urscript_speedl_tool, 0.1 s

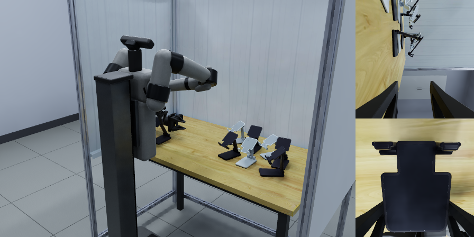R -111 685 1837, 12 98 17, -77 -2 64, 67. L 34 734 1899, 82 -1 -57, -1 -100 0, 38. Camera 821, 0 34 94, 100 0 0

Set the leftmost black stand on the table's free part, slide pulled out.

speedl(in_tool([0.013, -0.004, 0.024, 0.00, 0.00, 0.00]), a=5) # right
rq_move(108) # right
speedl(in_tool([0.000, 0.000, 0.000, 0.00, 0.00, 0.00]), a=5) # left
rq_move(146) # left
